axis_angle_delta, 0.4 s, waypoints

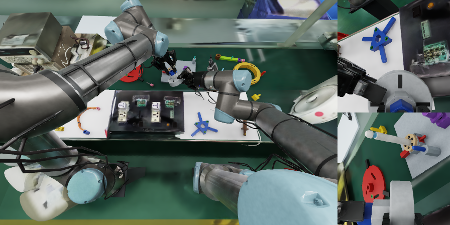R 491 -61 201, 47 63 -62, -31 -54 -79, 27. L 527 -9 221, -33 -52 -79, 8 82 -57, 40. Camera 76 1 753, 38 0 -93, 1 -100 0

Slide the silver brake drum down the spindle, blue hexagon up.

right position: 0.0 0.0 0.0; rotation: 0.73 -0.68 0.03 0.1; gripper: 0.0
left position: -0.3 -0.3 -0.3; rotation: -0.96 -0.25 0.09 0.1; gripper: 3.6
